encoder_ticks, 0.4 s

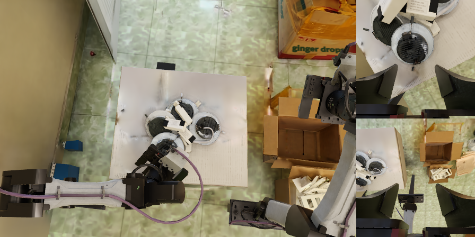R joints -12 86 111 -86 -5 -9, 280 -360 320, 49 -2 -87, -2 -100 1, 87. L joints -83 86 47 -26 -41 -38, 130 32 75, 69 -23 -68, -49 -84 -22, 87. Camera 31 -28 1037, 25 3 -97, 11 -99 0
1915,3027,3313,1065,1996,1943,87,1102,3027,2579,1747,1577,1616,87

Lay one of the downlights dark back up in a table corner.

1915,3027,3313,1065,1996,1943,87,1114,3036,2570,1757,1568,1636,87
